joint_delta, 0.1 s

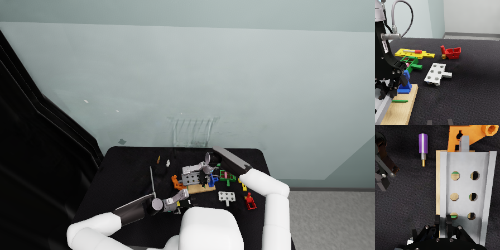R joints 91 17 -104 -67 30 30 64, 483 -16 130, -4 22 -97, 97 23 1, 9. L joints -44 62 81 -115 -45 7 -9, 360 21 116, 34 -80 -49, -94 -34 -11, 26. Camera -79 65 1197, 70 2 -71, 5 -100 3

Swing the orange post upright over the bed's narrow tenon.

R490497495509497498495491 L500500500500500500500501
